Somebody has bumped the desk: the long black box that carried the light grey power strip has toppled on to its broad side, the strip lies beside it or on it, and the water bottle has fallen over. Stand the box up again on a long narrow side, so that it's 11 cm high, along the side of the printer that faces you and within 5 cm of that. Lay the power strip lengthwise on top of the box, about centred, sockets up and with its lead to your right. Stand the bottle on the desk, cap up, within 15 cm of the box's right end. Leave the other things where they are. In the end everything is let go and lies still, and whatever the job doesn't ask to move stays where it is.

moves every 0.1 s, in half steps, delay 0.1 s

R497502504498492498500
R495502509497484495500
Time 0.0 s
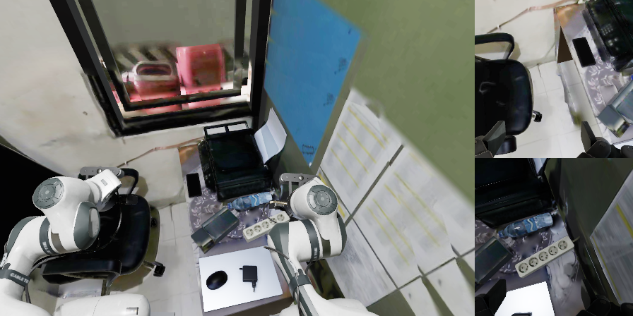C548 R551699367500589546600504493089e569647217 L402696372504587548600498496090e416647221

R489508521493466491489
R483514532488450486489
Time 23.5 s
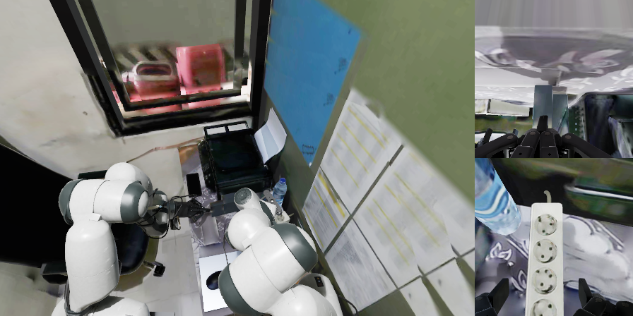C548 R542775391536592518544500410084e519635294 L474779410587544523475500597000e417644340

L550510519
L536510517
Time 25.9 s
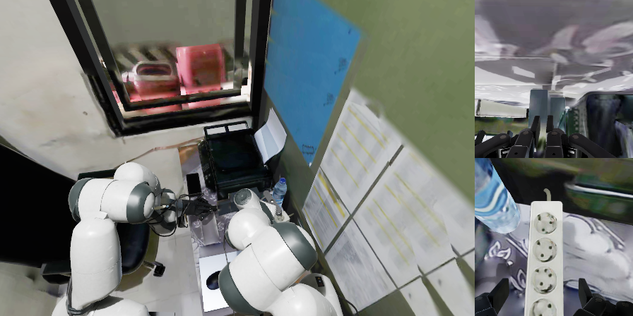C548 R541777391535592518545500410084e519635296 L478781413586545523475500597013e419646341

R520570513501502496500 L383428455500502498540
R524570516501502494500 L373414445499502496540
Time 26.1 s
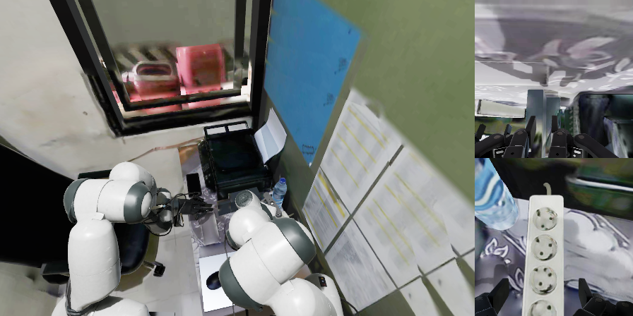C548 R542782391533593517544501410084e519637300 L470778413586546523474499597033e417643339

R522556517501502492500 L372406437499504496540
R517544519501500492500 L376404433499504496540
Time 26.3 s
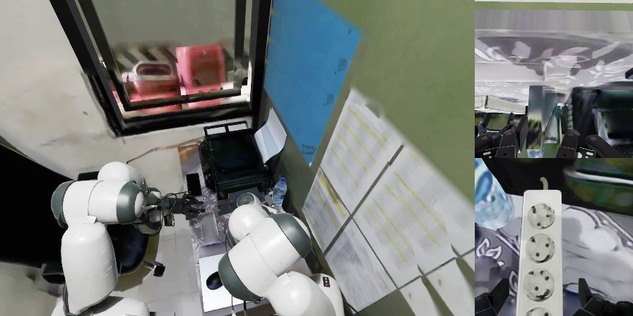C548 R543785390533593517544501410084e518638302 L463774411586546524474499597047e414640336

R514530518501500492500 L392408436499504496538
R512520516501498492500 L406414438499504496528
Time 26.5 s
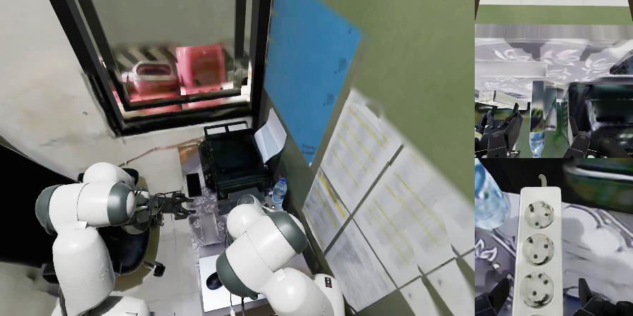C548 R543788391534592517543501410084e517640304 L453768409586546524474499597067e410636332

R510510514501498494460 L435434446499504496518
R510506514501500494460 L460450454499504496509
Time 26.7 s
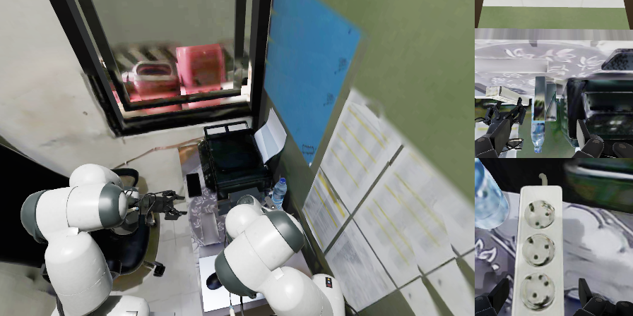C548 R543789391535592518544501410081e516641305 L443762406586546524474499596090e407633326

R510502512501500494460 L483470461499504496500
R510498512501500494460 L499482465499506496500
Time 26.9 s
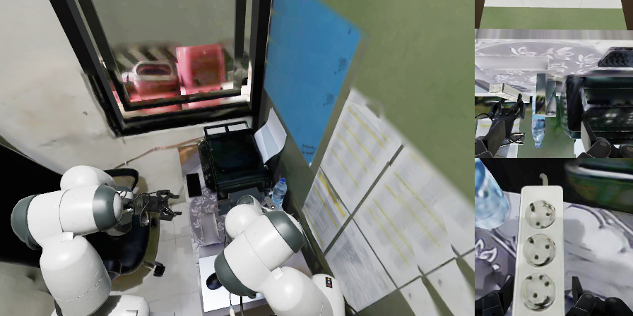C548 R543788392534592518544501410059e516641305 L441760405586546524473499596090e406631324

R513494508499500494460 L502488470499506496500
R513490506499500494460 L502488472499506496500
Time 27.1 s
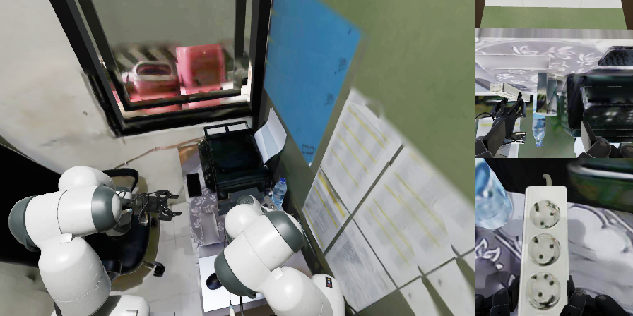C548 R543788392534592518544502410056e516641305 L441759405586545524473499596090e406631323

R502472500499500494460 L502488474499504496500
R488454496499500494460 L502488474499504496500
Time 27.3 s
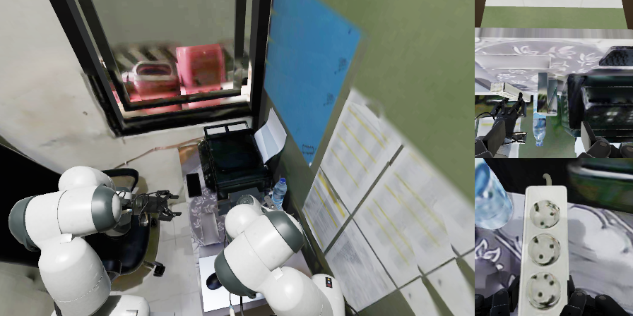C548 R543788393534592519544502410056e516641304 L442759404586545524474499597090e406631323

R450436481497500493490 L499490478
R412424467 L498490486
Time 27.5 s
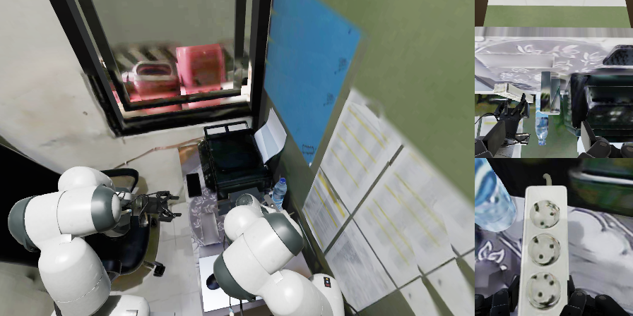C548 R542784392536591519544501410056e515640300 L442759402587544522475500597090e406631323

R374418461 L497492493
R354414463 L498496498
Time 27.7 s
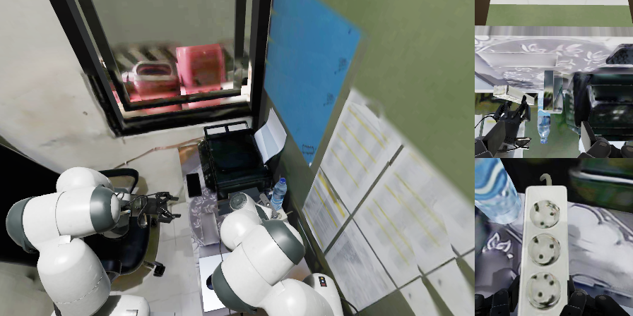C548 R533779389536591519544501410056e515638294 L442758401587544522475500597090e406630322

R348410478
R349404494
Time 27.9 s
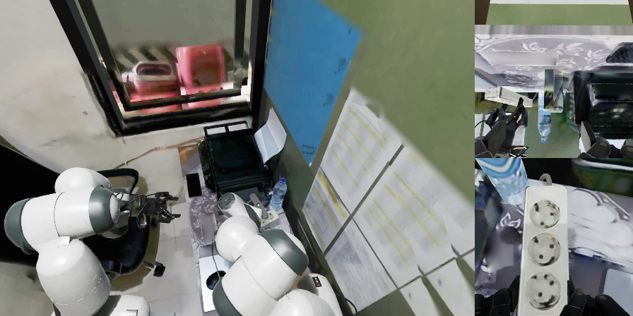C548 R524775387536592519545501411056e515637289 L441758401587544522475500597090e406630322

R362400530504506499490
R372398558508508499490
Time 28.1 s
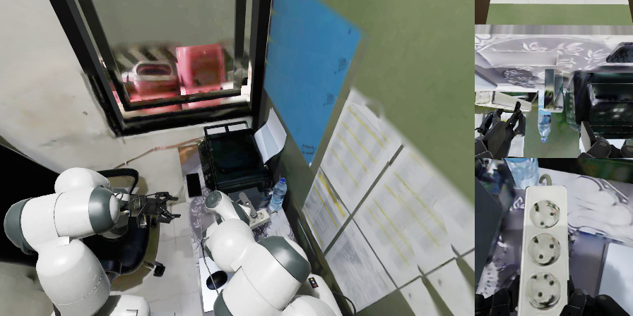C548 R509768386535592519545501410056e516636284 L442758401587544522475500597090e406630322

R409406598516514502490e474522514
R441418627522520503490e461534531
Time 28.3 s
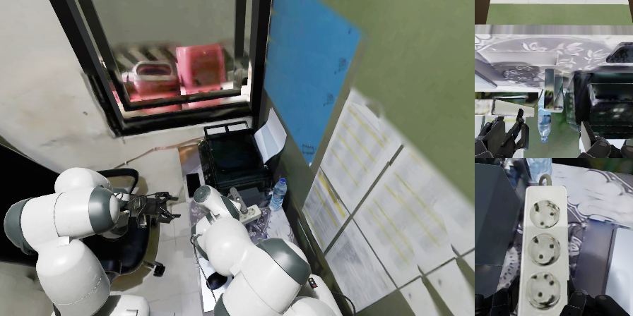C548 R502763389533592520543504410056e516636284 L442758401587544522475500597090e406630322

R496448649526522502490
R540474657526524500490
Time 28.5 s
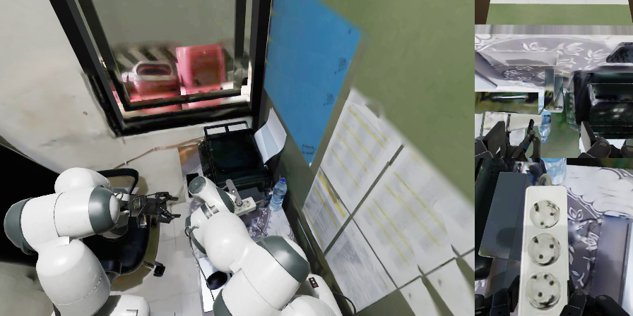C548 R498756401531592524537512408056e515637287 L442758401587544522475500597090e406630322

R561500638524520500490
R562514618520516499490
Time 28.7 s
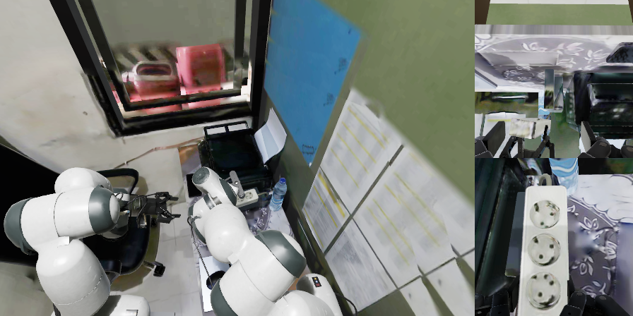C548 R502755409531591527532516407056e514638291 L442758401587544522475500597090e406630322

R537518578514510498490
R513514550510504497490
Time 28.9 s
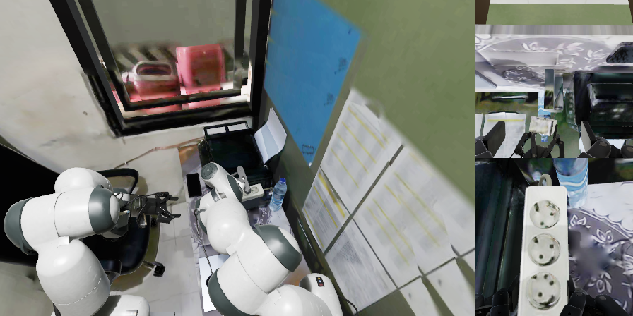C548 R510756418532590530527522406056e512641296 L442758401587544522475500597090e406630322

R490508529507500497490
R479502519
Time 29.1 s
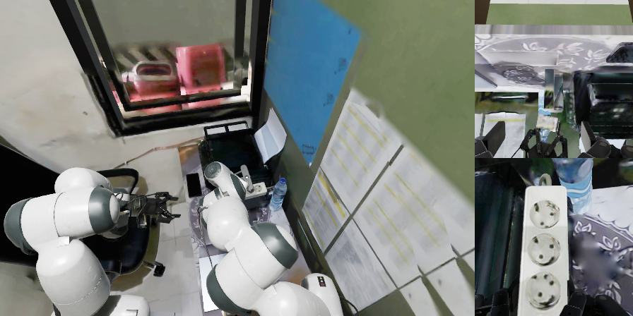C548 R512757420533589531526523406056e511642297 L442758401587544522475500597090e406630322

R478500515
R482498516
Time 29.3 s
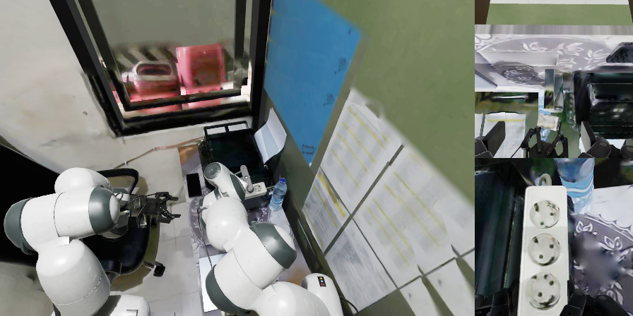C548 R511757420533589531526523406056e511642297 L442758401587544522475500597090e406630322

R484498514
R486498514
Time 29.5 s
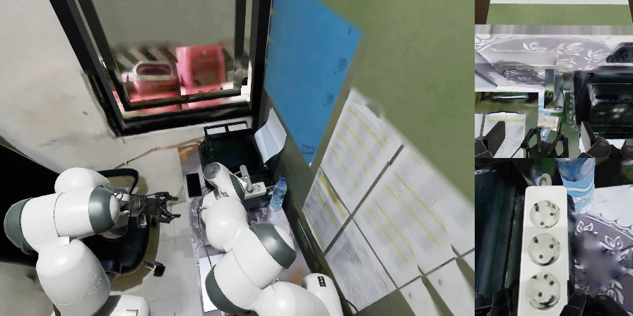C548 R511757420533589531526523406056e510642297 L442758401587544522475500597090e406630322

R488500512
R493500509
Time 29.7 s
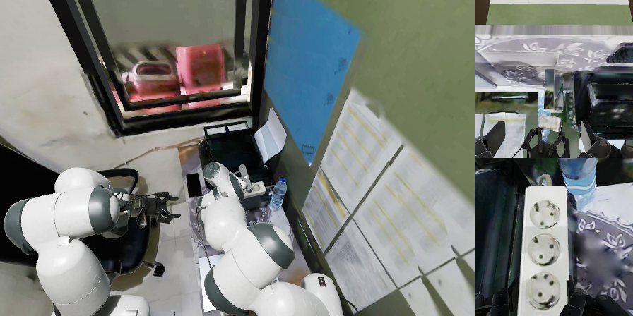C548 R509757422532589532526525407056e509644297 L442758401587544522475500597090e406630322

R495500503
hold
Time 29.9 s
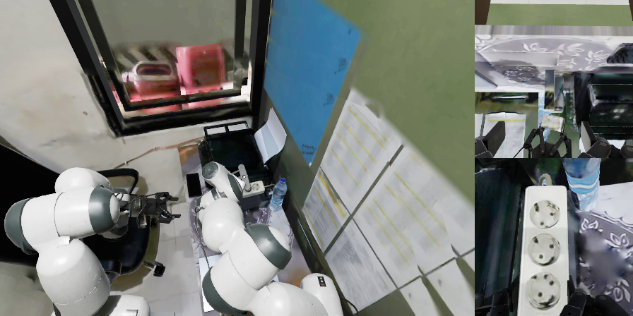C548 R509757422533588533526525407056e508645297 L442758401587544522475500597090e406630322

R501498496
R503496494
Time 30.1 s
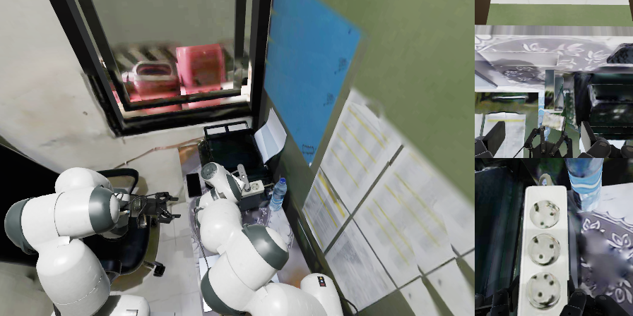C548 R508757423534588533527525407056e507645297 L441758401587544522475500597090e406630322

R505496495
R505496495
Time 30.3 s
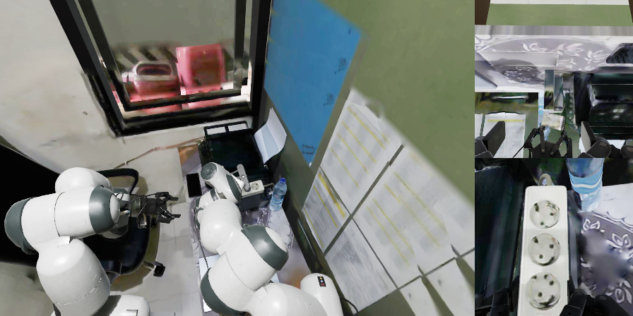C548 R509757423534588533527524407056e507646297 L441758401587544522475500597090e406630322

R503496494
R501496496
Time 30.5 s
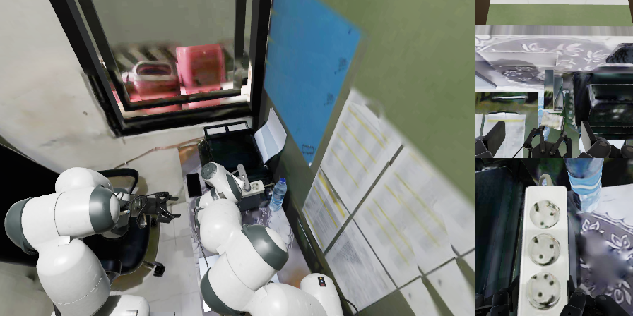C548 R509757423534588533527524407056e507646297 L441758401587544522475500597090e406630322

R499498496
R499498496
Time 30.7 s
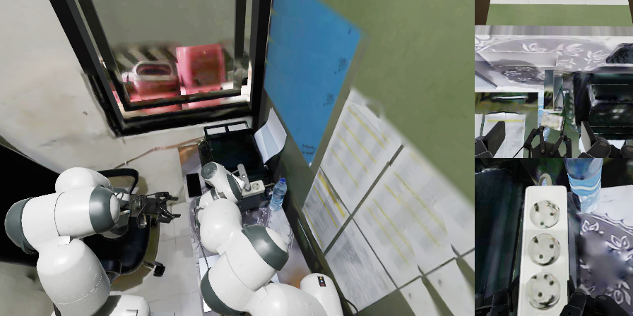C548 R509757422534588533527524407056e507645297 L441758401587544522475500597090e406630322

R499498496
R495500495497500504490
R493502495495500505490
R489508494493498505490
R484514496491498505490
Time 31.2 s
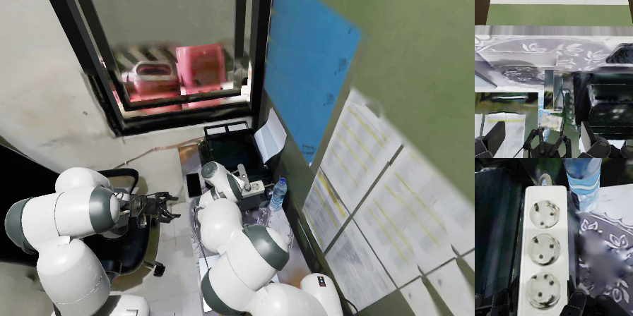C548 R509757422533589532527523407056e508645297 L441758401587544522475500597090e406630322

R486516500493498505490
R488518502493500505490
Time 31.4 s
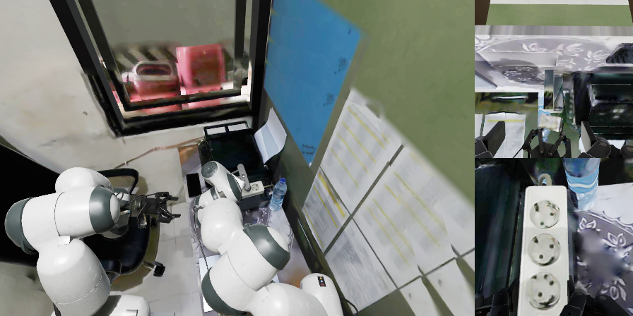C548 R508757421533590530527522406056e508645297 L441758401587544522475500597090e406630322

R493516505495500503514
R495512505497500504510
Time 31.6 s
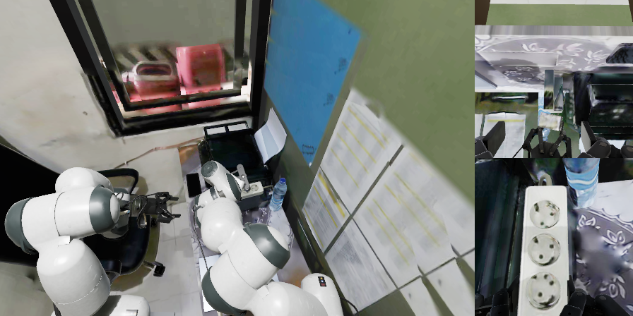C548 R507758421532590529527521406056e508645298 L442758401587544522475500597090e406630322

R495506505498500502510
R494502501
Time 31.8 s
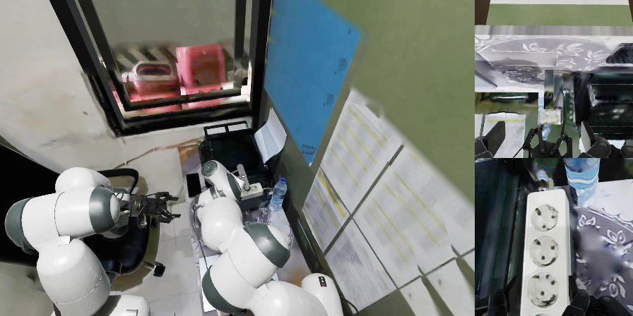C548 R507758422532590529527521406065e508645298 L442758401587544522475500597090e406630322

R493484495
R493468491
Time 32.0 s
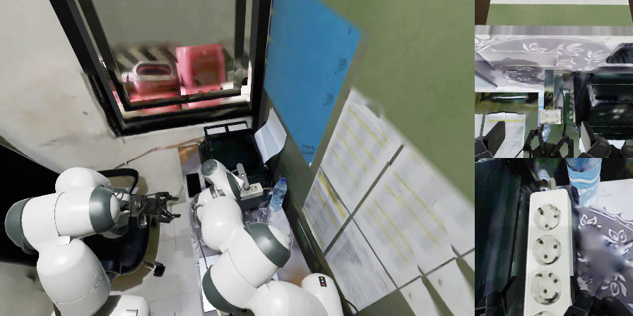C548 R506757422531590529527521406065e509645298 L442758401587544522475500597090e406630322

R493438477
R491416464
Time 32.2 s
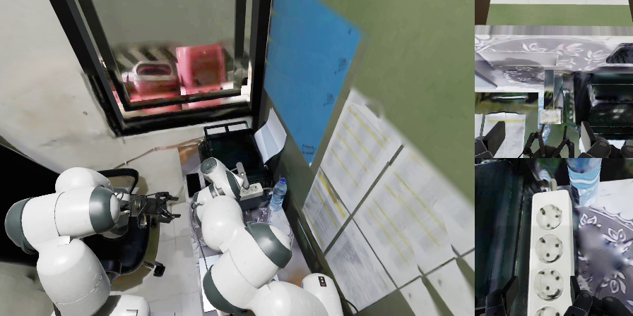C548 R506753422531591529527521406065e510643296 L442758401587544522475500597090e406630322

R491404448498500500519
R493402434500500500519
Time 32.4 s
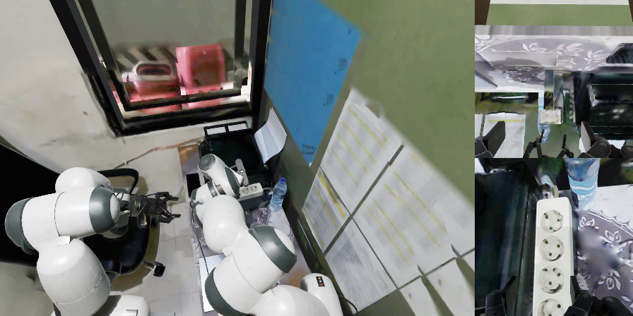C548 R505747420531590529528521406067e511641294 L442758401587544522475500597090e406630322

R499426435500502502520
R503450440500502502510e566448461
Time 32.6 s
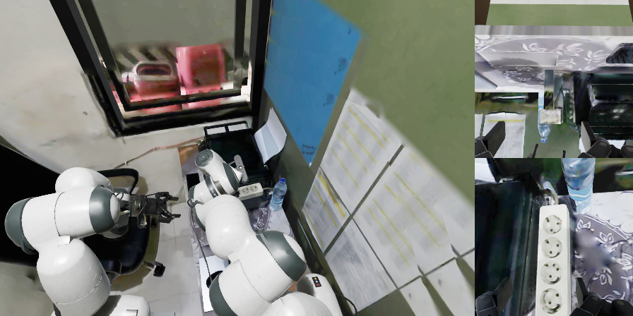C548 R504736416531590530529521406085e516636288 L442758401587544522475500597090e406630322

R506482456
R508502473
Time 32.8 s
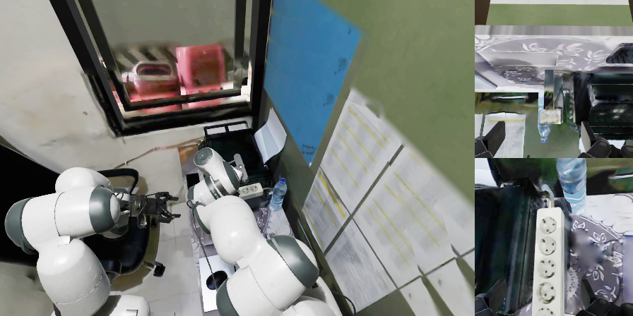C548 R504732413530591529529520406088e519633286 L442758401587544522475500597090e406630322

R506510485
R505512491
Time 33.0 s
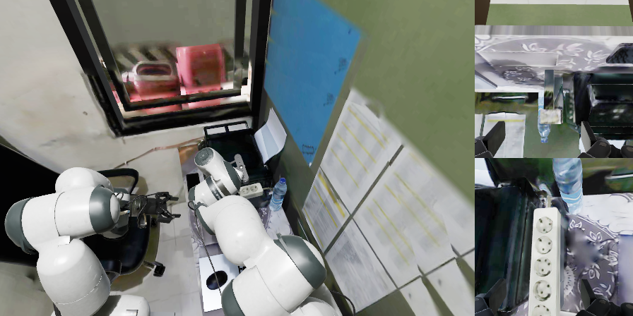C548 R504733411530591528529520406088e521632285 L442758401587544522475500597090e406630322

R503510494
R503508494
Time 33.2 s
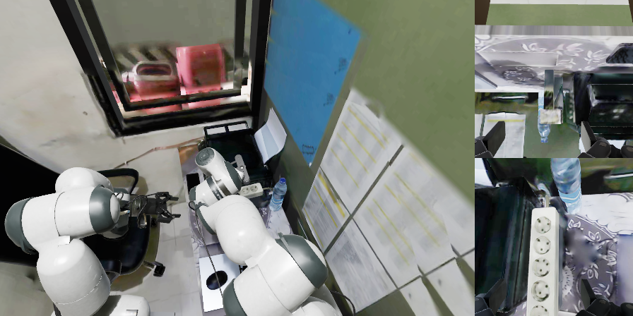C548 R504733411530591528528520406088e521632285 L442758401587544522475500597090e406630322

R501508496
R498506498
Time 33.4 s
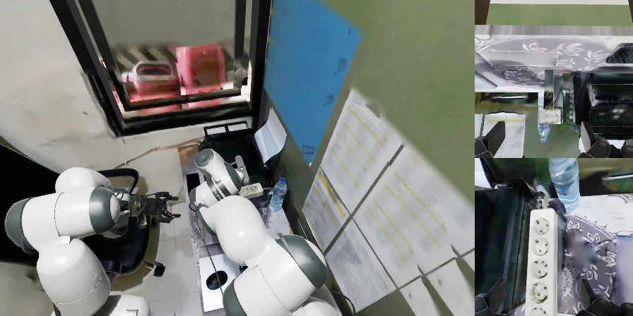C548 R505733410531591528528520406088e522632285 L442758401587544522475500597090e406630322

R498504502
R497502506
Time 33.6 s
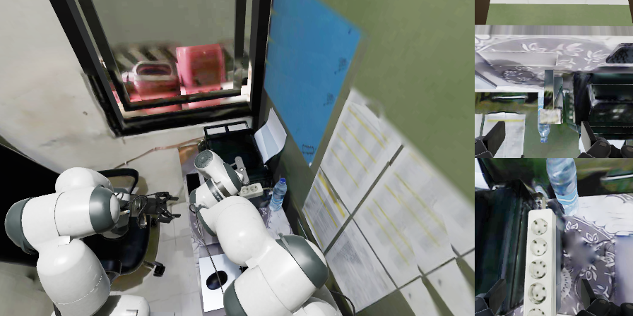C548 R505734410532591528527520406088e522632285 L442758401587544522475500597090e406630322

R497500506
R497500504
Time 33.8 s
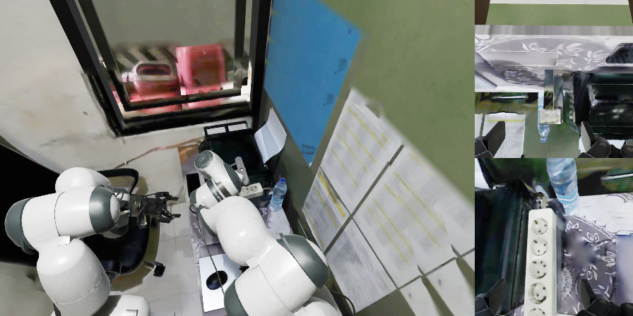C548 R505734410531591529527521406088e522631285 L442758401587544522475500597090e406630322

hold
hold
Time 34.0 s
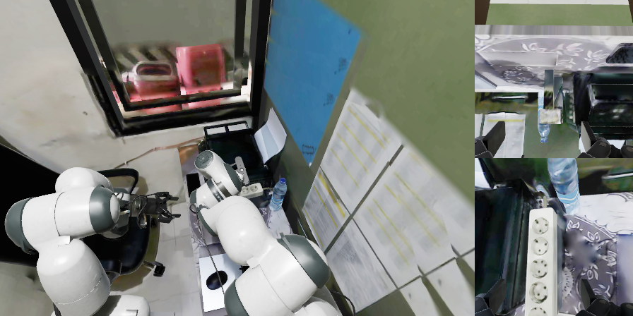C548 R505734410531591529527521406088e522631285 L442758401587544522475500597090e406630322

hold
hold
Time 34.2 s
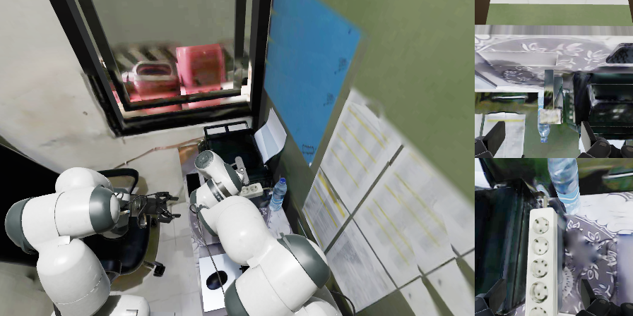C548 R505734410531591529527521406088e522631285 L442758401587544522475500597090e406630322

hold
hold
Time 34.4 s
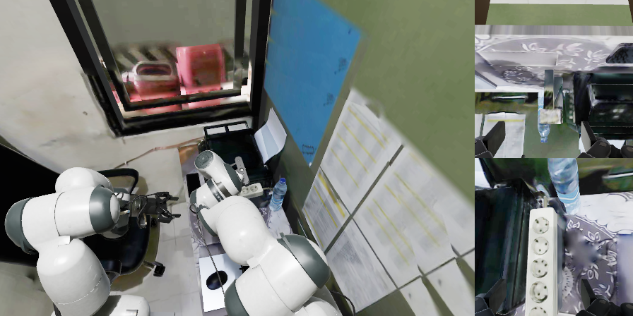C548 R504734410531591529527521406088e522631285 L442758401587544522475500597090e406630322

hold
hold
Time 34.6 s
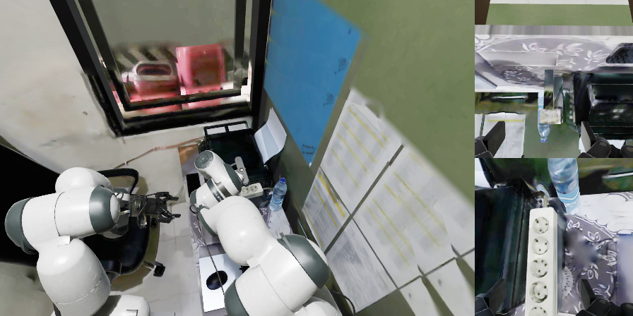C548 R504734410531591529527521406088e522631285 L442758401587544522475500597090e406630322

hold
hold
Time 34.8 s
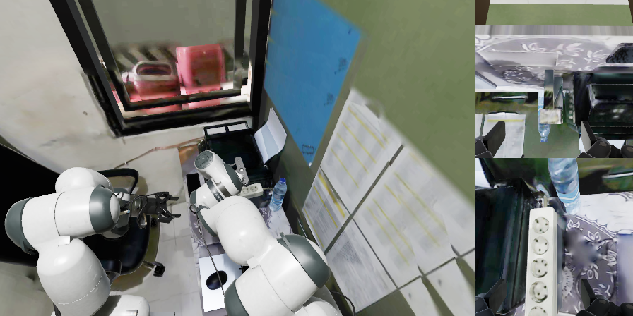C548 R504734410531591529527521406088e522631285 L442758401587544522475500597090e406630322

hold
hold
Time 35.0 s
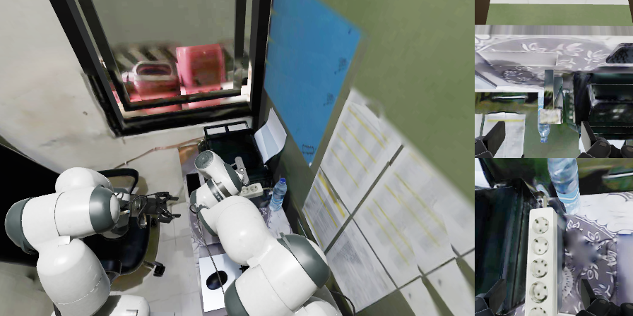C548 R505734410531591529527521406088e522631285 L442758401587544522475500597090e406630322

hold
hold
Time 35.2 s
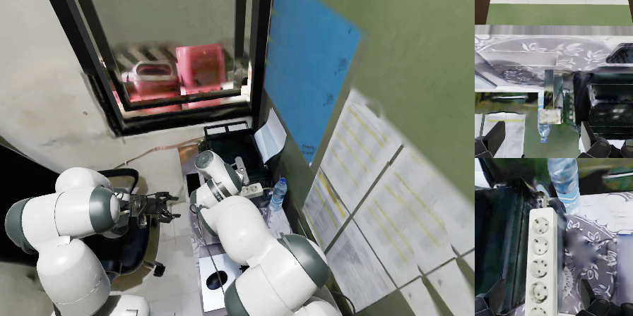C548 R505734410531591529527521406088e522631285 L442758401587544522475500597090e406630322

done
